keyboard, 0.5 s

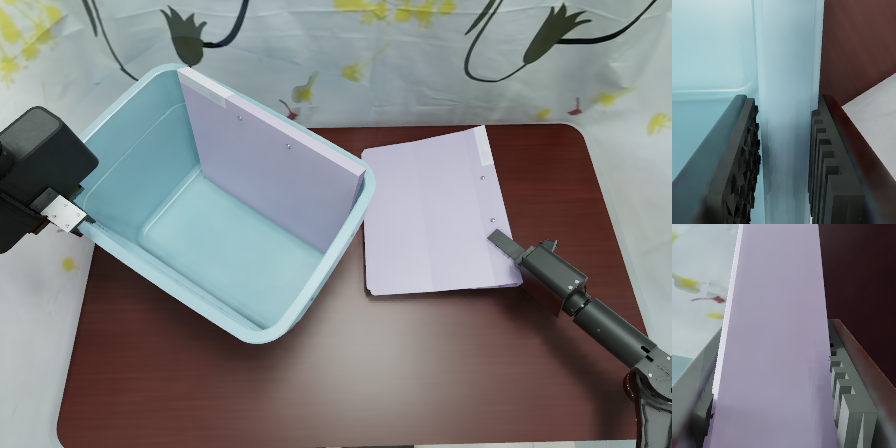R 290 617 233, -55 30 78, 43 90 -5, 20. L -327 466 200, 0 100 0, -55 0 -84, 14. Camera 693, 2 92 39, 100 -2 0

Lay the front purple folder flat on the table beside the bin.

R> d2 f14 s1 k1 l5 z26 L> x14
